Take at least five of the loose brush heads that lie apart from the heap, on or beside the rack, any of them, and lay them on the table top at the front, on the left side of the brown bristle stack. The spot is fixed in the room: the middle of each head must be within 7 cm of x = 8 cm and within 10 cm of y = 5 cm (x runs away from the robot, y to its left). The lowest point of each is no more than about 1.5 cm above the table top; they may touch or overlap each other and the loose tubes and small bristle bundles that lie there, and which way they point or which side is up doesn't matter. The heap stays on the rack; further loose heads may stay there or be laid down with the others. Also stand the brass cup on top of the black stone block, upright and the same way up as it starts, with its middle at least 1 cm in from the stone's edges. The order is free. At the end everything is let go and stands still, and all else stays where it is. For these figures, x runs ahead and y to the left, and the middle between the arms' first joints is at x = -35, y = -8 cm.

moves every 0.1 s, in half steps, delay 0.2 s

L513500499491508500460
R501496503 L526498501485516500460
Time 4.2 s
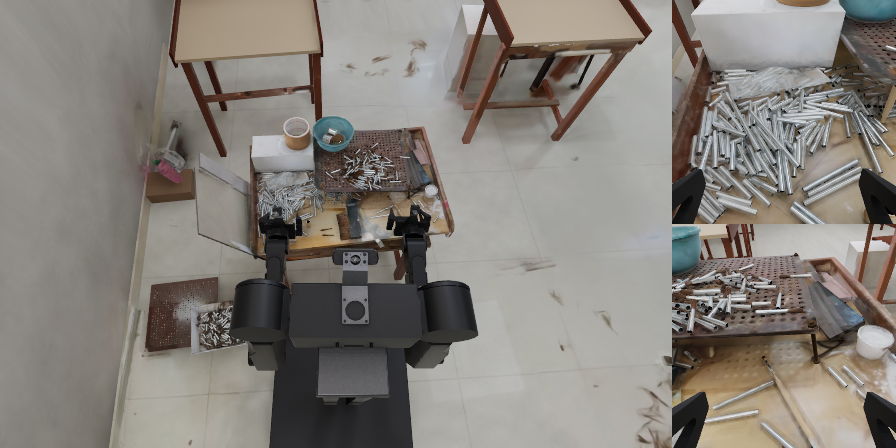C563 R566789413497533594600504502099e579790293 L456795410500539592600499500099e445790291

R501496503 L540488503479528504460
L551478509473536506477
L554470516477538507493
L555474514476536509500
L554494507473538512500
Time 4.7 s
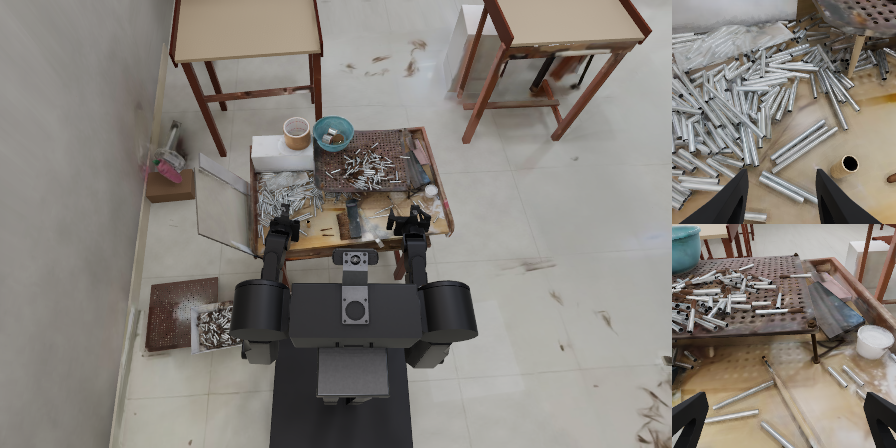C563 R566789413497533594600504502099e579790293 L465798408517560578598499480043e440789296

L552504510474538515500
L532520512476530514500
L522528510480524511500
L508532506485516509500
L504530506490510507500
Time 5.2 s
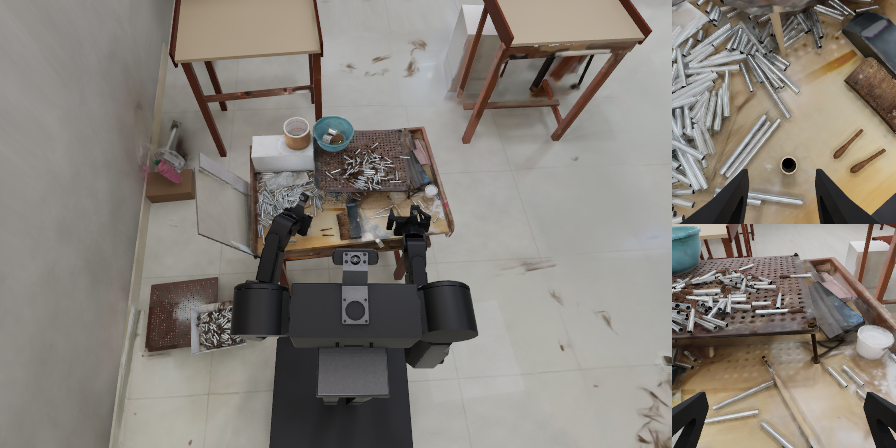C563 R566789413497533594600504502099e579790293 L477799408530578555588500452043e434786311

L502524505497504503500
L502518505
L498510504e488494508
L497508501e488494508
L497506501
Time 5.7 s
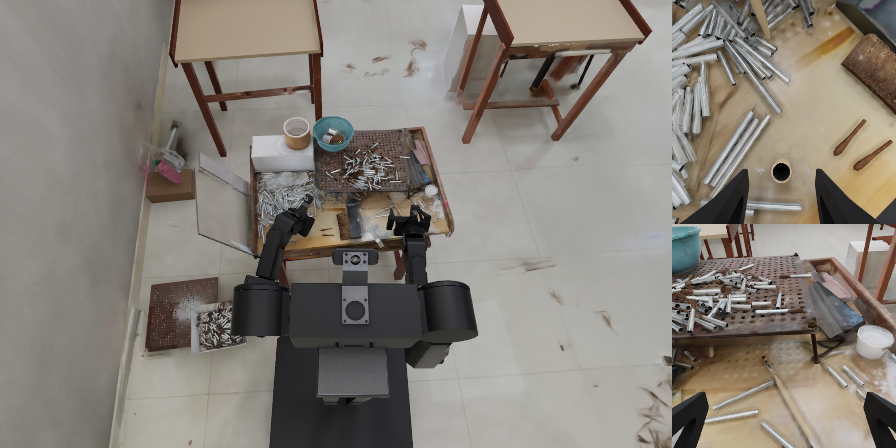C563 R566789413497533594600504502099e579790293 L478804408531581549585500447043e433785315

L498502504
L501502503
L501502503
hold
L501502503
hold
L498498504
L498496505
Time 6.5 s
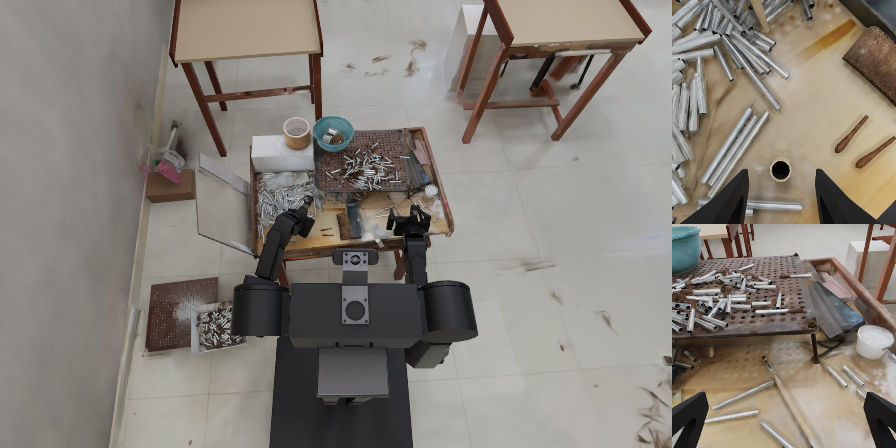C563 R566789413497533594600504502099e579790293 L478805408531582549584500446043e432785315

L498498504
hold
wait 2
L502510505
L505520509
L504528506
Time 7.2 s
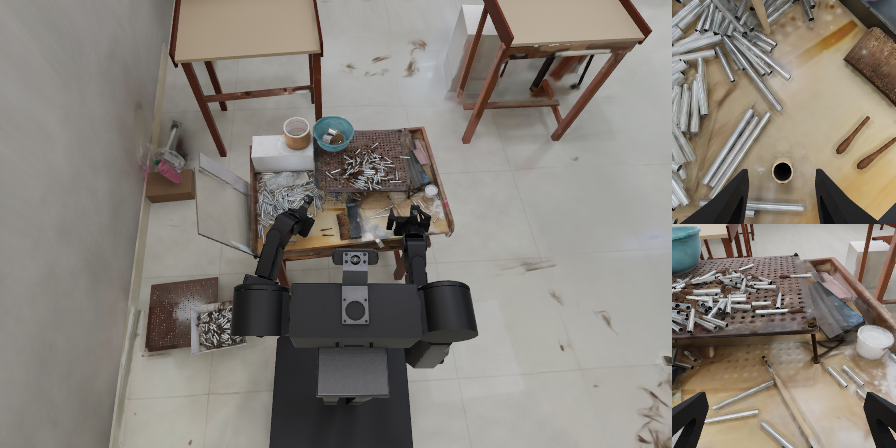C563 R566789413497533594600504502099e579790293 L478805408531582549584500446043e431784315

L505530504
L504524500
L505520498
L503512497
L504508495
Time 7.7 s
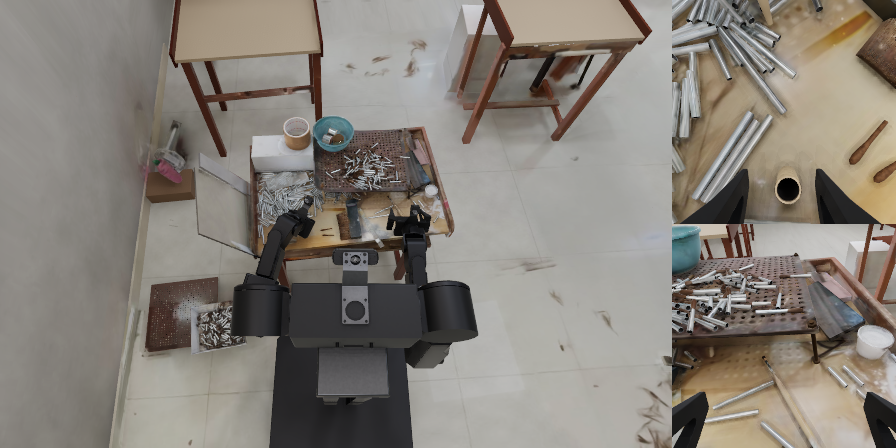C563 R566789413497533594600504502099e579790293 L478810410531581549585500447043e431784316

L506504496
L506504496
L504504495
L504504495
L506504496
L506504496
L506504496
L504504495
L504504495
L504504495
L503502497
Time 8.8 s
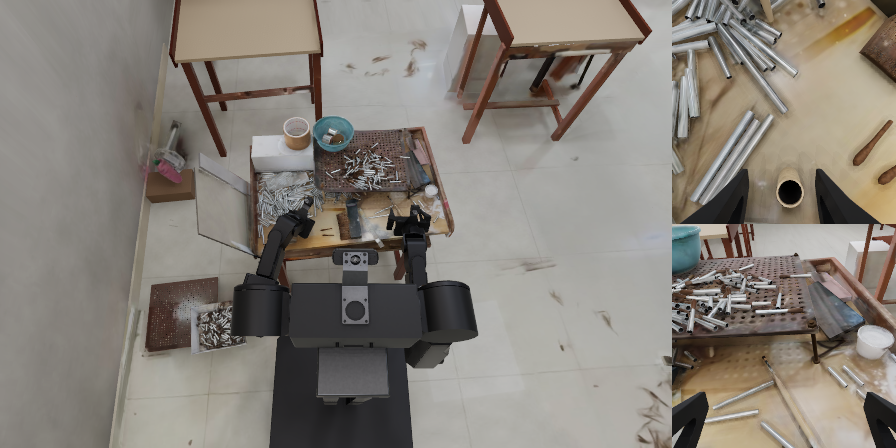C563 R566789413497533594600504502099e579790293 L478811410530582549585501447043e431784316

L503502497
L503502497
L503502497
L503502497
L503500497
L503502497
L504500500
L503500499
L503502497
L503502497
L503502497
L503502497
L503502497498500499468
L503502497498500499468
L505502498500500500481
L503502497
L503502497
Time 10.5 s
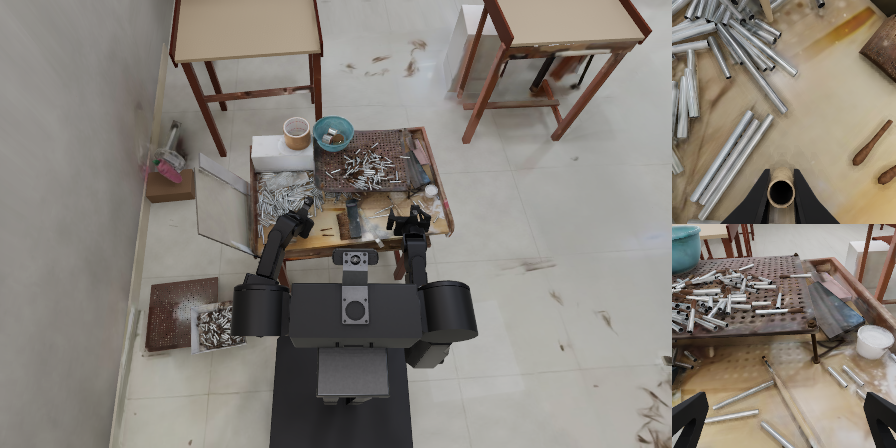C563 R566789413497533594600504502099e579790293 L478811410530582549585501447015e431784316

L505500498
L507476499498502499506
L510452498498504499500
L547428508503510497500
L583406520508514497500
L627424524509518495500
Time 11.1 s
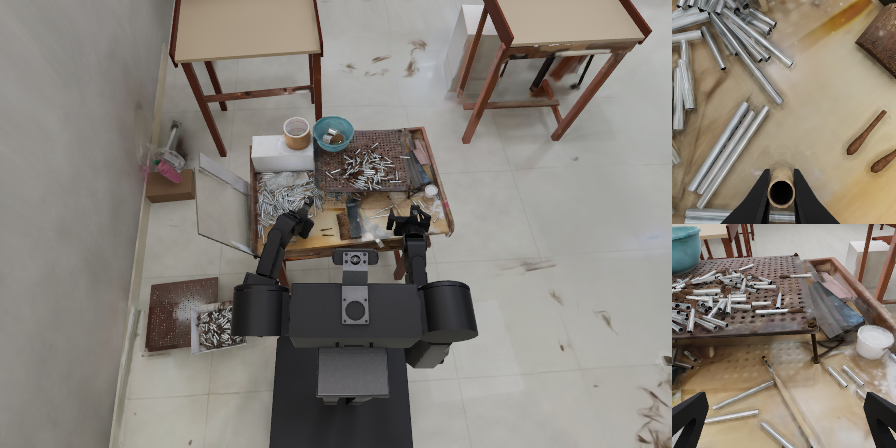C563 R566789413497533594600504502099e579790293 L478810408529585544584500445015e433784317

L644454521510520493500
L641486513504518495500e565496555
L631500515499516497500e563490559
L605508514499516502500
L588514513500512500500
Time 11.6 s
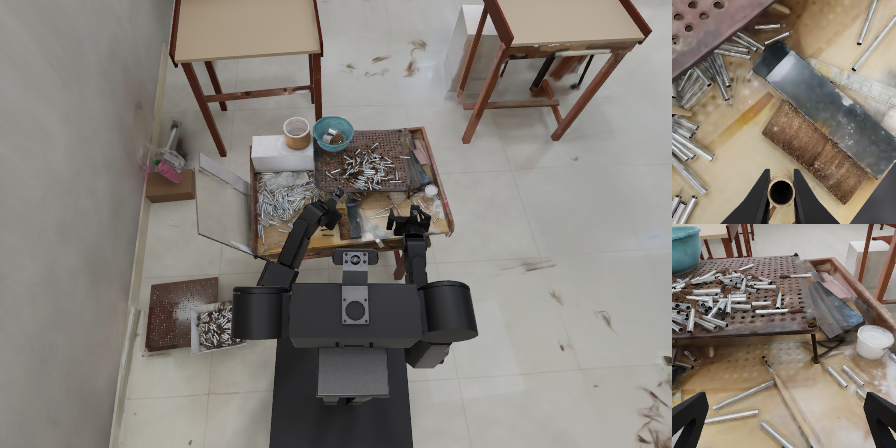C563 R566789413497533594600504502099e579790293 L506799412538582543575500434015e445784329

L552530506498506499500
L531534503498504499500
L512526503
L509518500e493494510
L506506501e493494510
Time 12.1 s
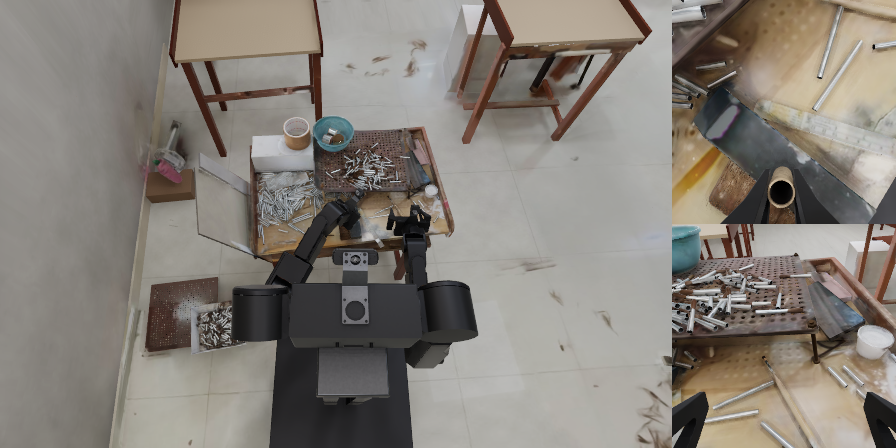C563 R566789413497533594600504502099e579790293 L521805415540582541571500429015e453783335

hold
L492502503
L492502503
L492502503
L492502503
L492502503
L494502504
L497502503
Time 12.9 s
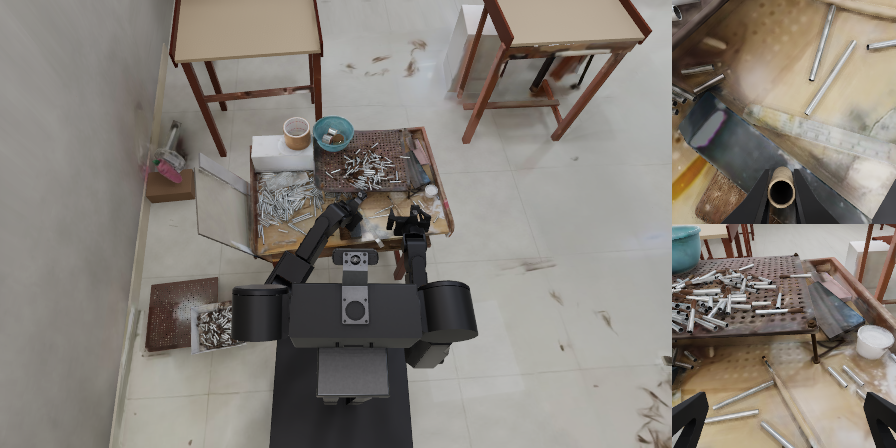C563 R566789413497533594600504502099e579790293 L523806414541582541570500428015e453782336

hold
hold
hold
L498500499498500499520
L500498500498500499520
L499472502500502500514
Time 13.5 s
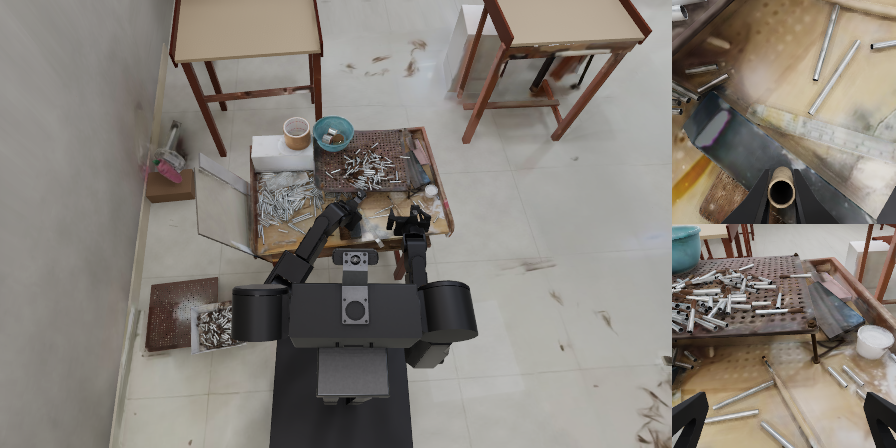C563 R566789413497533594600504502099e579790293 L523806415541582541570500428017e452782337

L501444503
L497402521509506500500
L498368534514512498500
L480380574516510498500e470444583
L464410600514510498500e460430589
